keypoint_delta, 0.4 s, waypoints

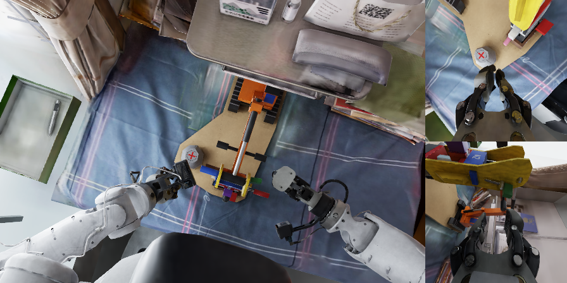R 157 964 75, -82 2 57, -9 -99 -10, 40. L -88 1099 81, 54 75 39, 39 19 -90, 0. Camera 1192, 0 99 16, 100 0 0

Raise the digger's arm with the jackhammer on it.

R500492519495483504494477481 L479479525469518506460522502
